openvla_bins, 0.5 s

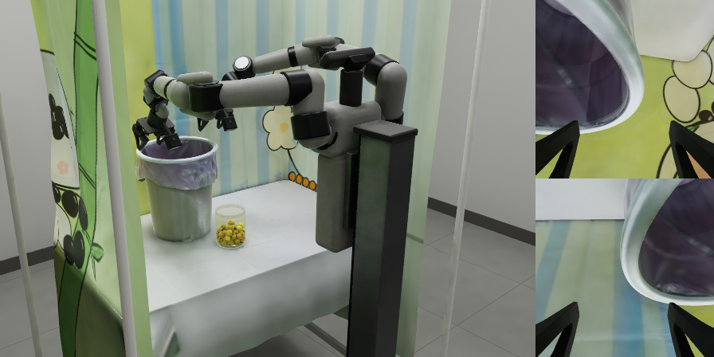R -198 -177 2005, -33 69 65, -80 16 -58, 70. L -371 -108 1839, -36 69 63, -69 27 -68, 71. Camera 870, 0 -94 -34

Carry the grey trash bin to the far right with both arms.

123 129 128 131 116 118 200 121 126 133 128 137 135 199
